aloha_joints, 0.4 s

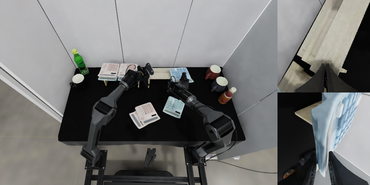R joints 27 92 -65 -62 55 -18, 407 -267 177, 67 -44 -60, 67 1 74, 17. L joints -34 125 -114 -5 40 42, 494 -33 132, 51 -44 -74, -85 -40 -35, 0. Camera -128 41 985, 50 -1 -87, -3 -100 -1
[-0.598, 2.180, -1.985, -0.095, 0.695, 0.731, 0.00, 0.468, 1.611, -1.139, -1.082, 0.959, -0.323, 0.17]

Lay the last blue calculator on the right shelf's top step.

[-0.597, 2.192, -1.973, -0.096, 0.703, 0.730, 0.00, 0.478, 1.710, -1.236, -1.097, 1.044, -0.292, 0.00]
